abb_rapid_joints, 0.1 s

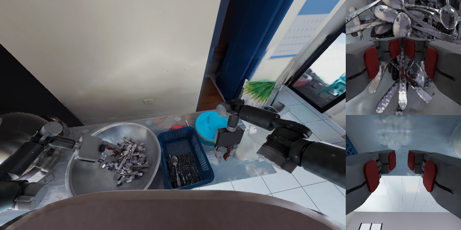R joints -40 103 -141 17 41 -82 -162, 350 -330 68, -31 -4 -95, 13 -99 0, 32. L joints -104 -67 98 -67 -58 77 85, 390 381 41, 12 -53 -84, -98 -21 0, 12. Torso joints 208. Base. Head 0 50. Camera 78 0 873, 63 0 -77, 0 -100 0
T_ROB_R: MoveAbsJ [-39.7,103.1,-141.1,17.1,41.0,-82.1,-162.0], vmax, fine, tool0;
T_ROB_R: g_MoveTo 31.7;
T_ROB_L: MoveAbsJ [-104.3,-67.2,97.6,-67.4,-57.8,76.6,84.8], vmax, fine, tool0;
T_ROB_L: g_MoveTo 11.6;
Set_torso [207.9];
Set_base [0.0,0.0,0.0];
Set_head [0.0,50.3];

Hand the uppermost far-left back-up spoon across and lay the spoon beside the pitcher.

T_ROB_R: g_MoveTo 38.1;
T_ROB_L: g_MoveTo 11.1;
